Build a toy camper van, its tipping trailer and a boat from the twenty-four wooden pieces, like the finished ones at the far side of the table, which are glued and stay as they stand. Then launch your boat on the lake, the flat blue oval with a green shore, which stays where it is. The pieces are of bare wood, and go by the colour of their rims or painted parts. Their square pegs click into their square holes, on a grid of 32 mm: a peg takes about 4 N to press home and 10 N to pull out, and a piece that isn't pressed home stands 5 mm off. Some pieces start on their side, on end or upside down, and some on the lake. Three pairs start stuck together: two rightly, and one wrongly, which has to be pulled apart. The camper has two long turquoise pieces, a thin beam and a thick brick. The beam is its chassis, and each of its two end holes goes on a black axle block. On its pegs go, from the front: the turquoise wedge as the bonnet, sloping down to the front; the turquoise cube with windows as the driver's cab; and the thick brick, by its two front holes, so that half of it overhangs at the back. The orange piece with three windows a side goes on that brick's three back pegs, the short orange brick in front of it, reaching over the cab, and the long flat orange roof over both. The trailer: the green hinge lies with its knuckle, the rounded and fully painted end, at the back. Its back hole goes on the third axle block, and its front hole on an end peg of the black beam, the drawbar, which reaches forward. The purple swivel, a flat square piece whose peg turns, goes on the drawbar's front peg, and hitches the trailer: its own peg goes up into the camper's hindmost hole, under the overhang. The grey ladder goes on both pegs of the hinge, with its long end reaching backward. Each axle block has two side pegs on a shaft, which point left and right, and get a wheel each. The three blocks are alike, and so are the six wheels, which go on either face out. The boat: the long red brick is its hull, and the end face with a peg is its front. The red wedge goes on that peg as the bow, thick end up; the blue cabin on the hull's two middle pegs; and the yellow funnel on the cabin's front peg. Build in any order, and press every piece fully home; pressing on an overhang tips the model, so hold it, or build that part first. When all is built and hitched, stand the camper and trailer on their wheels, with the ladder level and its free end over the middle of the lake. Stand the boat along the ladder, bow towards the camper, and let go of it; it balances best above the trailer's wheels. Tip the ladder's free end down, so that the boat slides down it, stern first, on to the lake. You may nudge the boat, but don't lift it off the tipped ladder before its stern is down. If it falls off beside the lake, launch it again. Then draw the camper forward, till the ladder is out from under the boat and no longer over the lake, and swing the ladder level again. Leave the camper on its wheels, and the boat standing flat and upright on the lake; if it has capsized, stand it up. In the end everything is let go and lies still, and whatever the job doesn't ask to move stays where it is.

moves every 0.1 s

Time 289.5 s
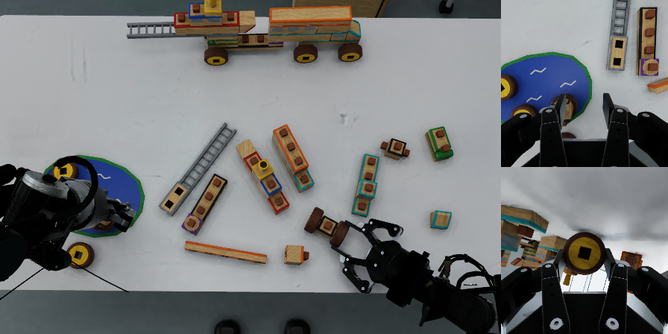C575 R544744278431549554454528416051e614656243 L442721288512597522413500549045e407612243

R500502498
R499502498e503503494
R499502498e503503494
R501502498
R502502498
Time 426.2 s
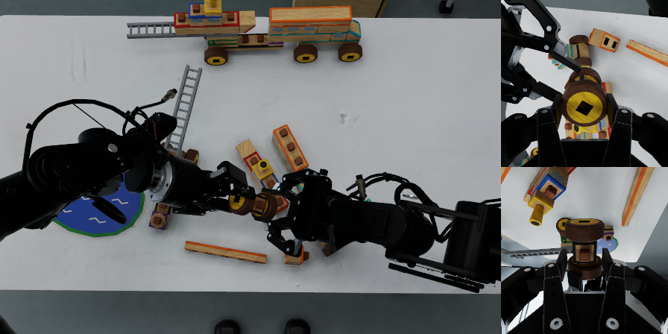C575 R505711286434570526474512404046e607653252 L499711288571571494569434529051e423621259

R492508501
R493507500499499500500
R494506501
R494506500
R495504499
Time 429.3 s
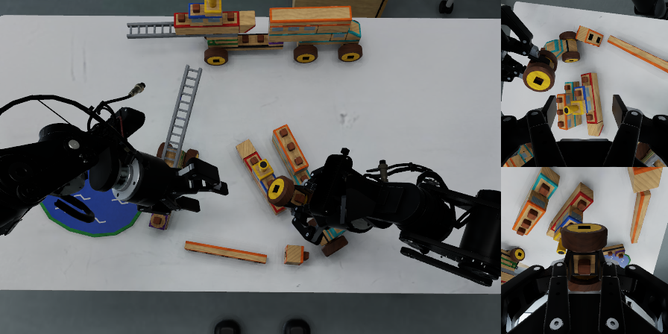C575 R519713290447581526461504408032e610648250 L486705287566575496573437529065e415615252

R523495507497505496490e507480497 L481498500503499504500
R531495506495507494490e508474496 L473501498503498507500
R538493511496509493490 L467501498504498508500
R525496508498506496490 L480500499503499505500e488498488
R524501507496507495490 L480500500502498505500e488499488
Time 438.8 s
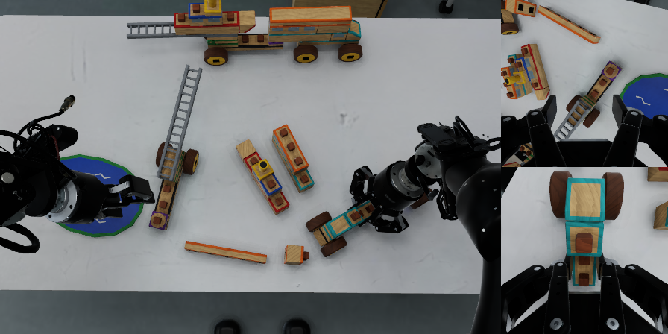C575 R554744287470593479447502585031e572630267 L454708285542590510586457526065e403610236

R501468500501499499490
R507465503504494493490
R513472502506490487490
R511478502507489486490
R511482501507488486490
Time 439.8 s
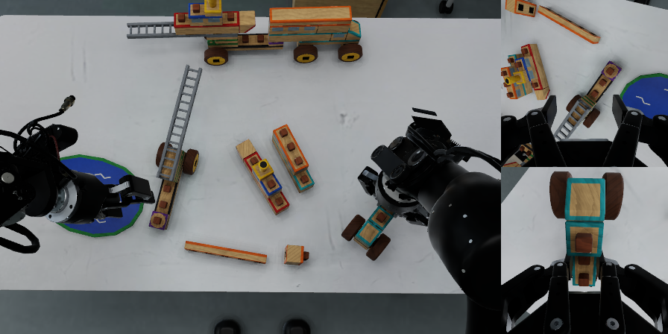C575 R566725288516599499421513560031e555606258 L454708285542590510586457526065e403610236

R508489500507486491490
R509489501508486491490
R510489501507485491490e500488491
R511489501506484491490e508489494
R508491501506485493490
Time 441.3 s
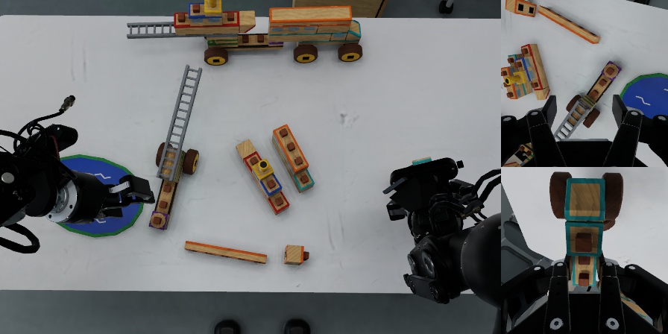C575 R579712297525581553410540481031e559598253 L454708285542590510586457526065e403610236

R512497505501483495490
R512498506500483495490e514501503
R511498507499483495490e518500503
R512498508499484495490
R511499508499483495490
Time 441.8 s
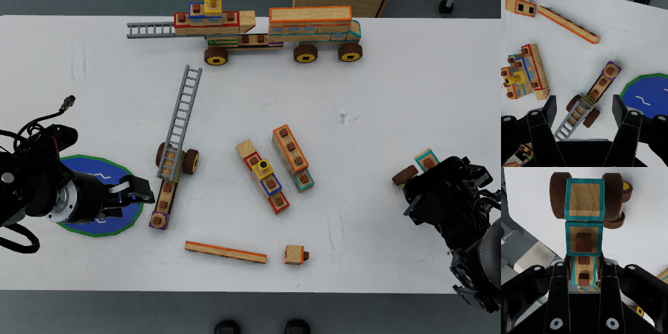C575 R582711301512579560426547452031e563598254 L454708285542590510586457526065e403610236

R511500507499483495490e514502502
R511501507498483495490e518501501
R512500507497484495490
R510502506496484495490
R509503506496483495490
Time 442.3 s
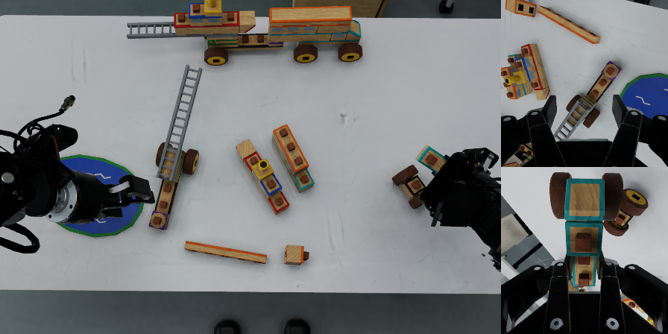C575 R585712304499582557450549428031e568600255 L454708285542590510586457526065e403610236

R508504505496483495490e517502501
R508504505495484494490e520501499
R507505505495484495490
R506506504495483495490
R507508502493484494490
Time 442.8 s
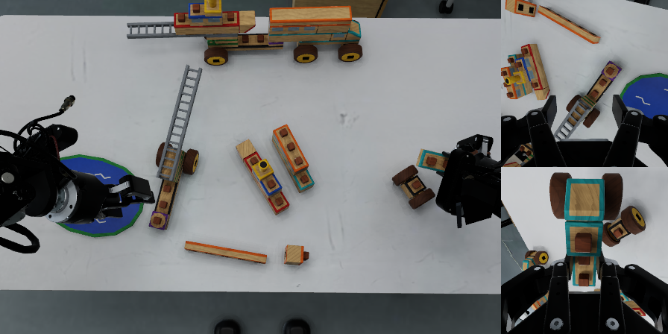C575 R587715306489588547481544412031e573602257 L454708285542590510586457526065e403610236

R506508502493484493490e511505502
R505509502493484493490e512505502
R504509502493486494490
R503511501492485493490
R502512500492484493490
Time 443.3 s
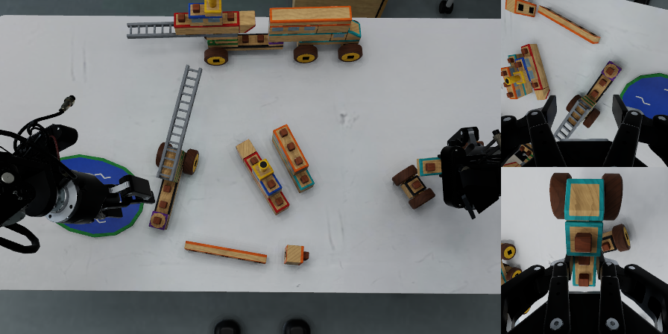C575 R588720306488594531513532406031e575607259 L454708285542590510586457526065e403610236

R502512500492484492490e505511505
R502512499491484492490e506511505
R501511501491486493490
R503512500491486492490
R501514500491485491490
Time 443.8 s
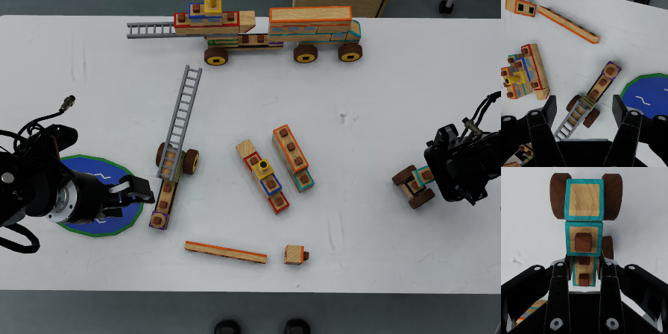C575 R589726306496599512543513410031e574614263 L454708285542590510586457526065e403610236

R502514499491487491490e497517507
R501509499494492494490e503511504
R501506501498497498490
R503506500499498498490
R503508499498498498490
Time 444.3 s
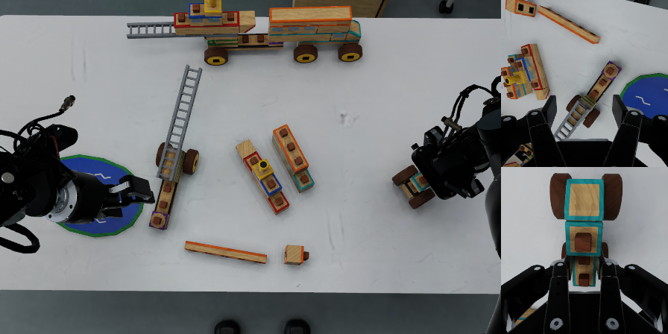C575 R589731305502600504553503415031e573620265 L454708285542590510586457526065e403610236

R502508500
R502507500499499498490
R502507499499498498490
R502504500e505503500
R502501500e506501500
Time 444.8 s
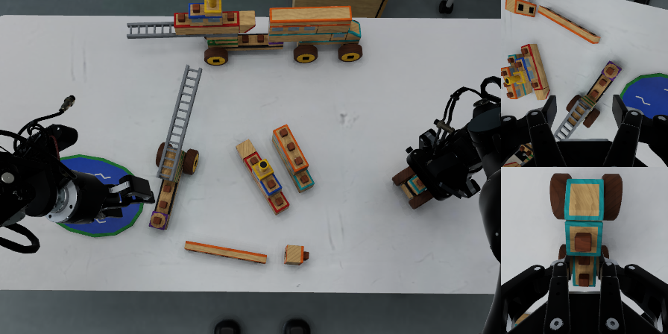C575 R589734305503600503556501417031e574623266 L454708285542590510586457526065e403610236

R502499500
R503499500
R503499500
R502499499
R502499500
hold
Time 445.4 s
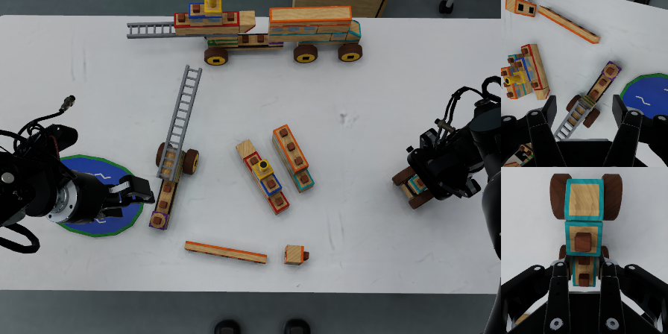C575 R589734305503600503556500417031e574622266 L454708285542590510586457526065e403610236

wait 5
R499501500500501499490
R498501500501503499490
R498503499
R498505499
R498505500
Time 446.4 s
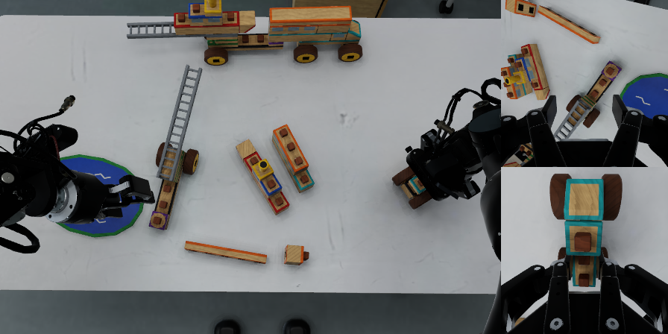C575 R590735305505600503553500415031e574623266 L454708285542590510586457526065e403610236

R498505500
R498505500
R498506500
R497505499
R497504499
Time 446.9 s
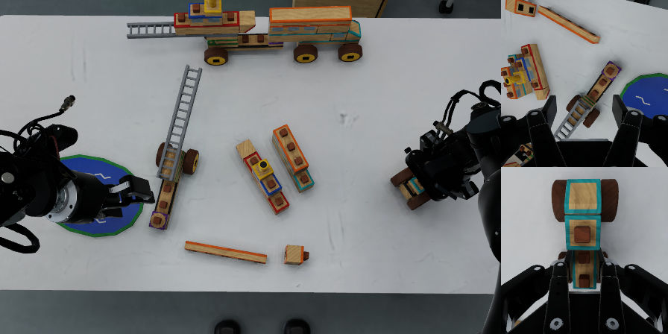C575 R590736305505600504553501415031e574624266 L454708285542590510586457526065e403610236

R498502499
R498502499
R498502499
R498502499
R498502499
R498502499
R498502499
R498502499
R498502499
R498502499
R498502499
R499500500
R501498500
R499498500502501500490
R497498500504501500490
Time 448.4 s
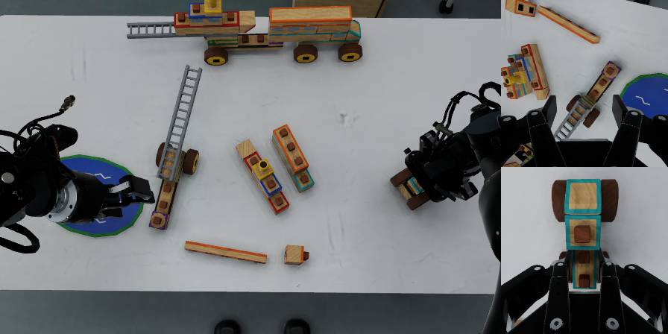C575 R589736305504600506552502415031e574623266 L454708285542590510586457526065e403610236

R498500498
R499502498
R500501498
R500500497
R500500498
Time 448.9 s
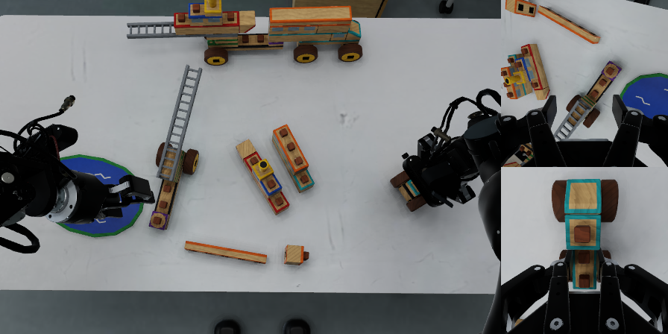C575 R588737304504600507552504415031e573622266 L454708285542590510586457526065e403610236

R499500501
R500500502
R501500502
R501500501
R502500500
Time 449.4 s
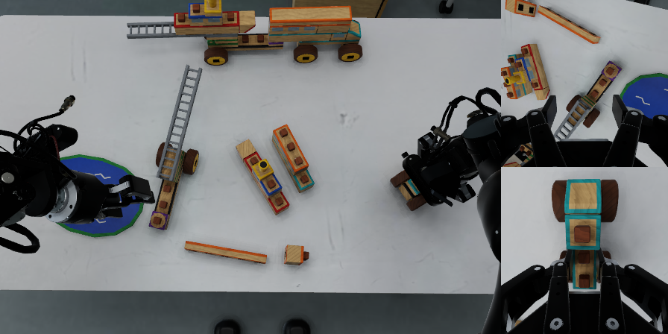C575 R589737305505600507553504415031e573622266 L454708285542590510586457526065e403610236

R502500499e507500499
R502500497e507499499
R500500497
R499501498
hold
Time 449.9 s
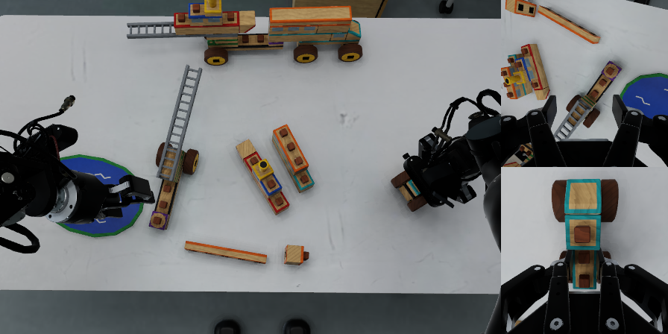C575 R589737305505600507553504415031e575622266 L454708285542590510586457526065e403610236

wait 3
R500503499
R500506499
R501505500
R500506498
R499507496
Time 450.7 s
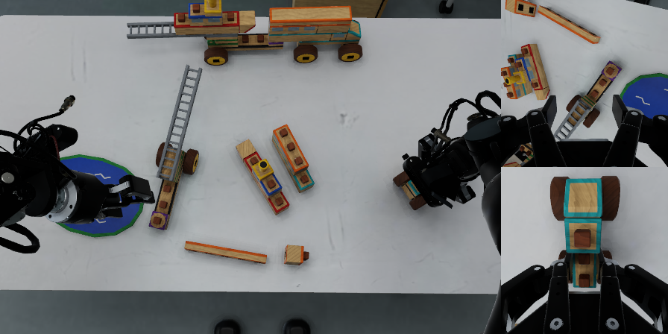C575 R589738305505600508552504415031e575623266 L454708285542590510586457526065e403610236

R499505496
R498505496
R498505496
R498505496
R498505496
R498505496
R498505496
R498505496
R498505496
R498505496
R498505496
R498505496
R498505496
R498489495499501500490
R497473494
R493472491500509500490
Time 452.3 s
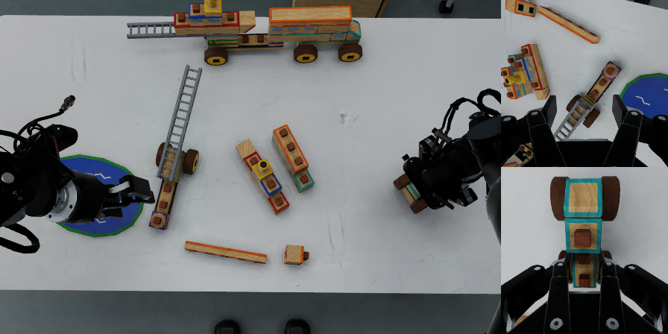C575 R588733302505600506550503413031e574618265 L454708285542590510586457526065e403610236

R489482485501517500490
R486494477500518500490
R485500478501518500490
R485503478501518500490
R487503480500516499490
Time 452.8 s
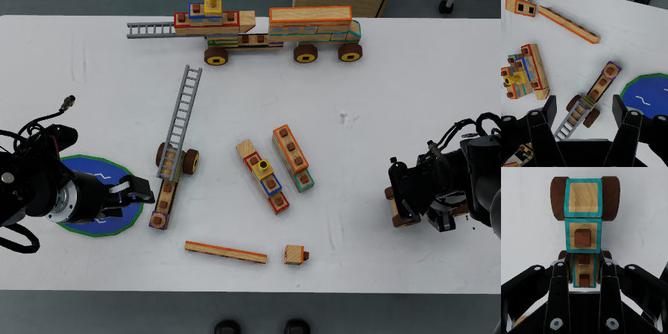C575 R581732291508600505517503401031e572611262 L454708285542590510586457526065e403610236

R491501488500510499490
R493504492501507500490
R494507493501507500490
R495507492500506500490
R497505495500504500490
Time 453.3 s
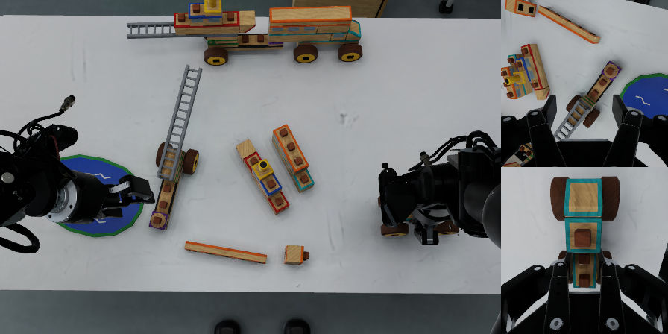C575 R578734287508600504503503400031e570612262 L454708285542590510586457526065e403610236

R499505498
R499507500
R500507501
R500507502
R500507502
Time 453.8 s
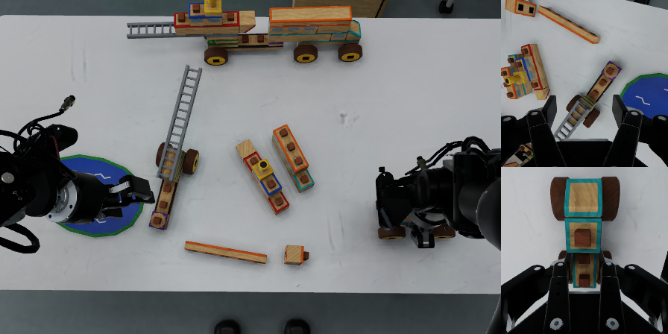C575 R577738286508600503502503400031e570614263 L454708285542590510586457526065e403610236

R500505502
R501501503
R500500503
R500501502
R500501502
R500500503
R500500503
R500501502
R500501502
R500500503
R500500503
R500501502
R500501502
R500500503
R500500503501500500517
R500500502501500500517
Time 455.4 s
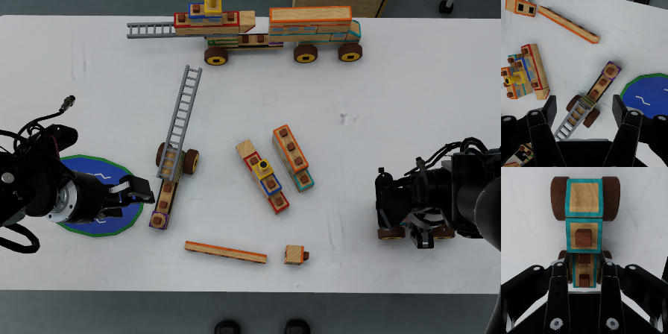C575 R577739286509600503502503400038e570615264 L454708285542590510586457526065e403610236

R500500502501500500514
hold
hold
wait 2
R497486501500501500500
R495472501500502501500
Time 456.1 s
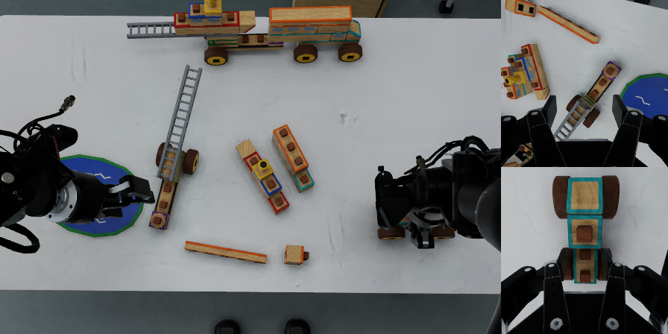C575 R576735286508600503502503400046e570613263 L454708285542590510586457526065e403610236

R485474507502509503500
R476482510503515504500
R471490511502516505500
R472494514502516505500
R473497514503516505500
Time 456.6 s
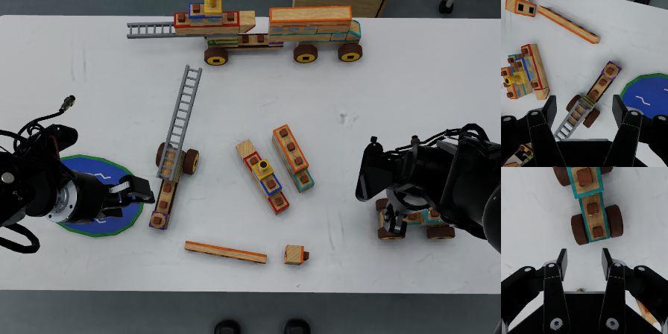C575 R564728292502600506473507404046e569608260 L454708285542590510586457526065e403610236

R473498512503516505500
R473499512502516505500
R472499513502516505500
R473499513503516505500
R473499512503515505500e502507503
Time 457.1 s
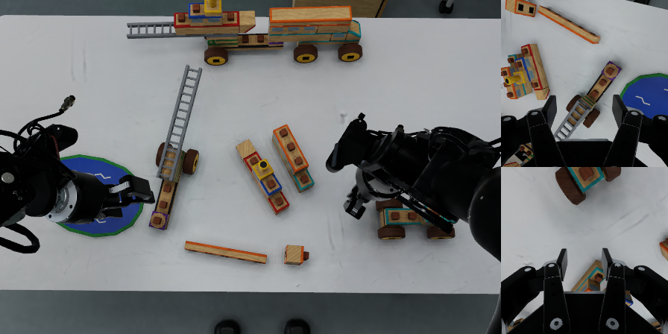C575 R550727299495599512444507417046e567610261 L454708285542590510586457526065e403610236

R473499512502515504500e502508504
R472499512502517505500
R472499513503517505500
R473500512502516505500
R474500512502514505500
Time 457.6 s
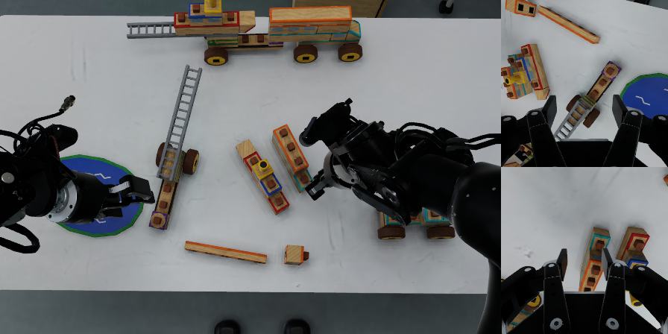C575 R535727305491598518421504439046e565614263 L454708285542590510586457526065e403610236

R478501510502512504500
R483501508502509503500e502510504
R488505507501506502500e505513505
R491508505500505502500
R494508504501504501500
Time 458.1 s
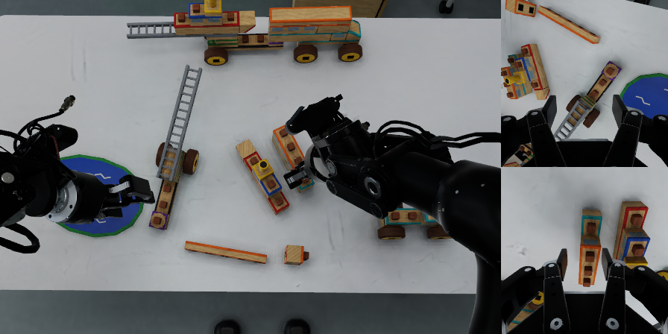C575 R528729309489597522413502450046e564619265 L454708285542590510586457526065e403610236

R494507503501503501500
R495506503500503501500e505511504
R496505503e506512504
R496505503500503501500
R497505504501503501500
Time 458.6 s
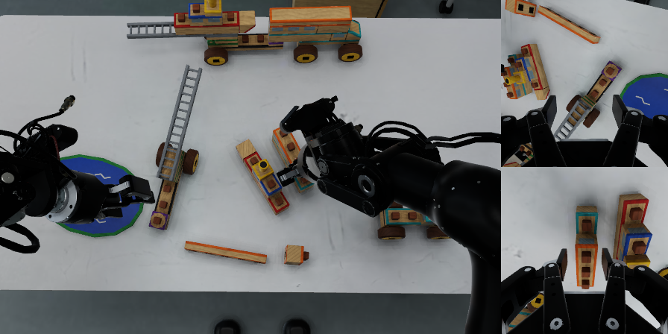C575 R526732310489597523411501455046e564623266 L454708285542590510586457526065e403610236

R497504502
hold
Re505504501
Re505503501
hold
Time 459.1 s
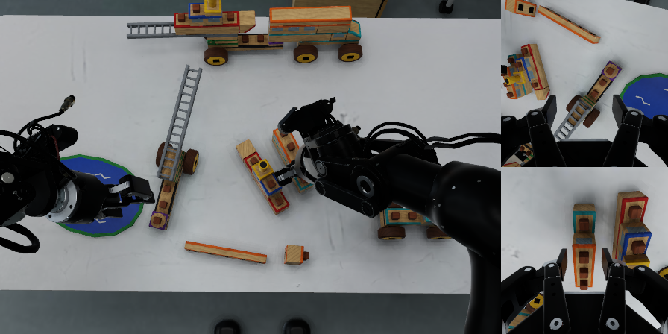C575 R525733310489597523411500455046e565625267 L454708285542590510586457526065e403610236

hold
hold
hold
R499509503
R498519505
R497520502
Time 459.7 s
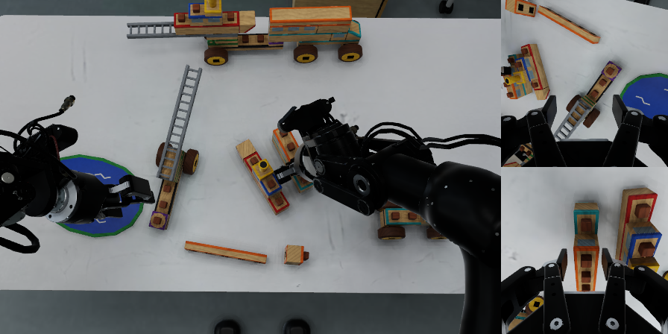C575 R525737312489597524410500456046e564628267 L454708285542590510586457526065e403610236

R498515501
R498510501e504515502
R499508500e507514502
R499504500499501501460
R500501500500501500460
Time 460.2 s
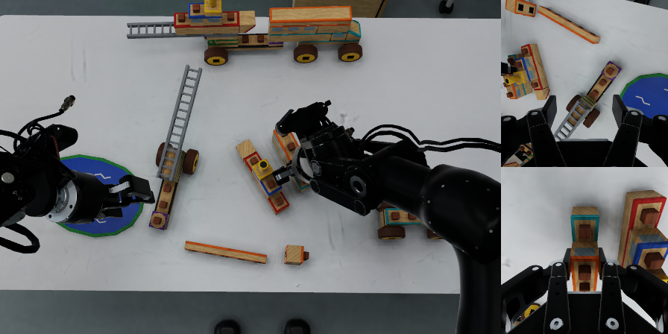C575 R525741313489597523410500455033e565633268 L454708285542590510586457526065e403610236

R500500500500500500467
R499500500500500500469
R499500500500500500469
R500500500500500500469
R500485499
R501470499500499500490
R511467496501491500490
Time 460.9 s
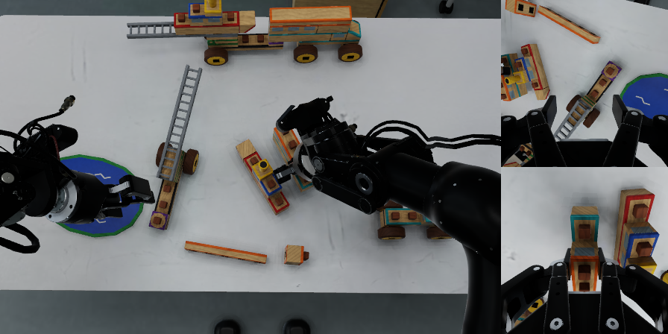C575 R525734312488597523412500452032e567628267 L454708285542590510586457526065e403610236

R522473490501484500490
R528482485499483500490
R528486486499483500490
R527490485500483500490
R527491485500484500490e530490490
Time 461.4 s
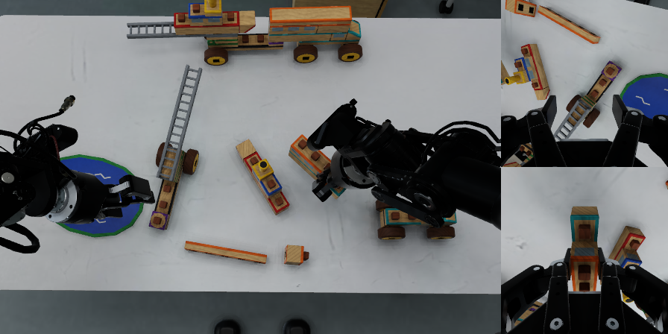C575 R538726304482597518433501426032e581618263 L454708285542590510586457526065e403610236

R527492485499484500490e529492489
R526492485499484501490
R526492485500483501490
R527492485500483500490
R526492485500483500490
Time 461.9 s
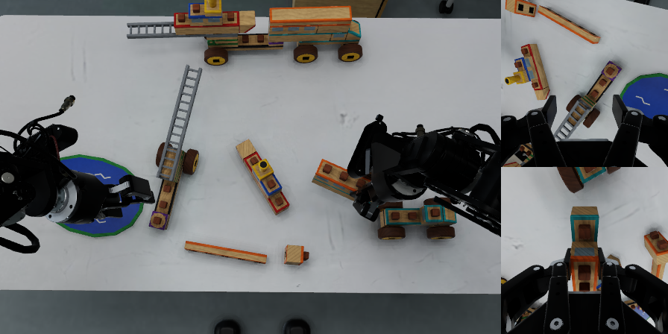C575 R551722296477597510461501408032e592614257 L454708285542590510586457526065e403610236

R526492485499483500490
R526492485499483500490
R525493487500485500490
R515495491500491501490
R513497493500493501490
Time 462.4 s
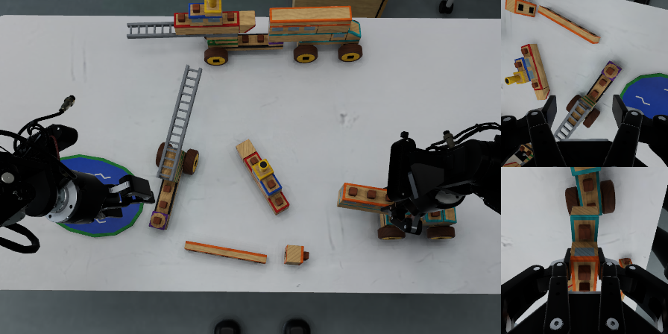C575 R562719289475597504486500401032e598610252 L454708285542590510586457526065e403610236

R514498492500491500490
R514498492499492500490
R510498493500493500490e497493498
R507499498500496500490e494493500
R504502498
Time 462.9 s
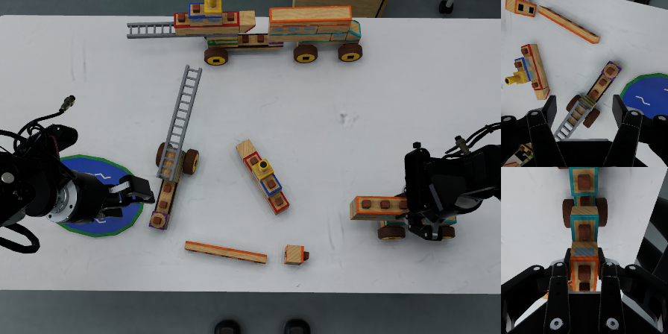C575 R567719286474597500498500400032e599608250 L454708285542590510586457526065e403610236

R504504499500498500490
R505506498
R506506499500499499490
R506506499500498500490e492498504
R504505499e490497505
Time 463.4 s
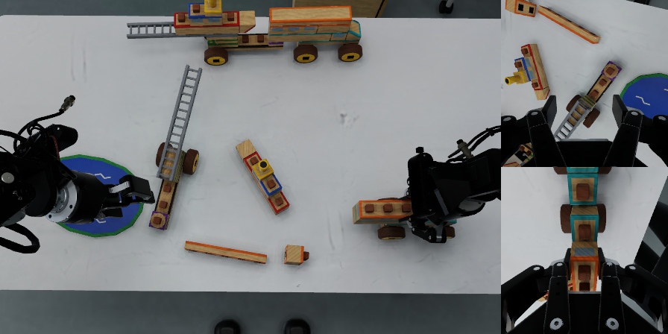C575 R569722285474597499501499400032e598609251 L454708285542590510586457526065e403610236

R503502500
hold
hold
hold
R501500502502500500490
R502501502503501500490
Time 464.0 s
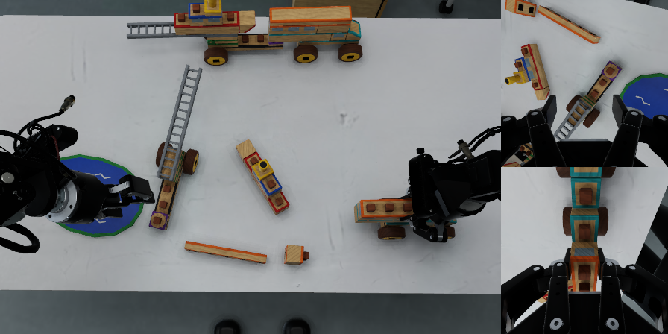C575 R569722286474597501502501400032e597609252 L454708285542590510586457526065e403610236

R501502499
R501502499
R501503500e492498504
R501503499e491498504
R501503500
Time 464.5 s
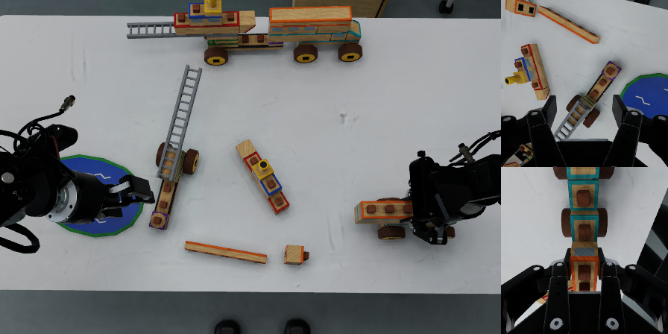C575 R570723285474597501501502400032e595608253 L454708285542590510586457526065e403610236

R501503501
R501505500
R501506500
R501504500
Re495499503
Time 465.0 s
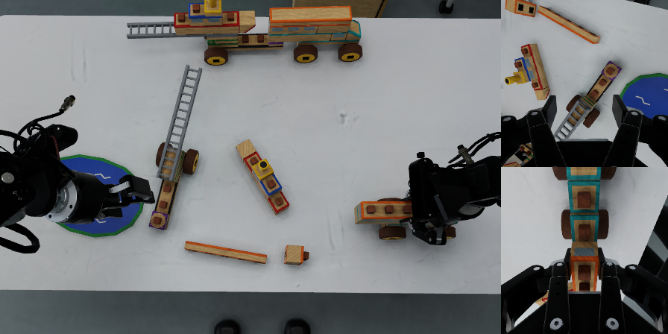C575 R570725285474597501501502400032e595609253 L454708285542590510586457526066e403610236

Re495499502
hold
hold
hold
R500502500
R501505499
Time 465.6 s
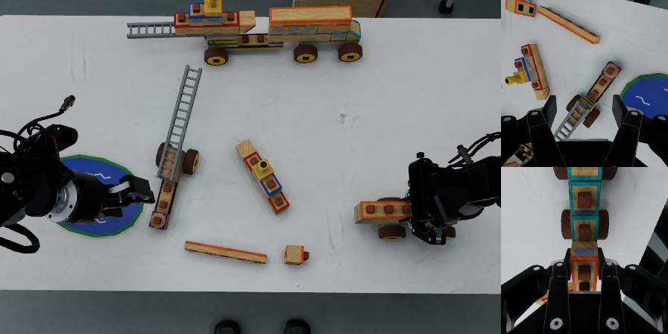C575 R570725286474597502501502400032e594609254 L454708285542590510586457526066e403610236

R501506498
R502507497499500499490
R502505497
R501503497
R501502497
R501502497
R501502497
R501502497
R501502497
R501502497
R501502497
R501502497
R501502497
R501502497
R501502497
R501487497
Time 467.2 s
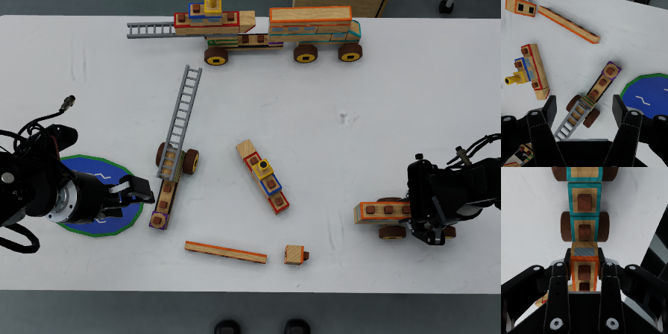C575 R570726285475597501501502400032e593609254 L454708285542590510586457526066e403610236

R500473497
R485476495500506501490
R472487490501511501490
R473493488500509501490
R475499490500508500490
